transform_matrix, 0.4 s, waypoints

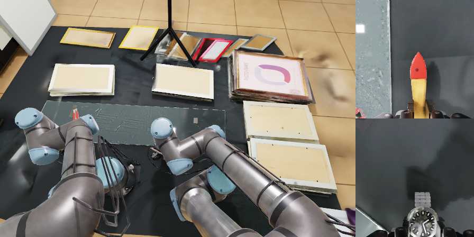R 125 11 51, 0 0 -100, -62 79 0, 36. L 134 464 59, 0 0 -100, -100 3 0, 18. Camera -142 -40 940, 46 0 -89, 4 -100 2
right matrix: -0.785 -0.619 -0.001 0.125 -0.619 0.785 -0.003 0.011 0.002 -0.002 -1.000 0.051; gripper: 0.036
left matrix: -0.027 -1.000 0.002 0.134 -1.000 0.027 0.004 0.464 -0.004 -0.002 -1.000 0.059; gripper: 0.018

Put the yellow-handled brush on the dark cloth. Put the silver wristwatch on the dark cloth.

right matrix: -0.767 -0.641 -0.001 0.118 -0.641 0.767 -0.003 0.014 0.002 -0.002 -1.000 0.024; gripper: 0.061
left matrix: -0.001 -1.000 0.001 0.119 -1.000 0.001 0.005 0.474 -0.005 -0.001 -1.000 0.021; gripper: 0.040
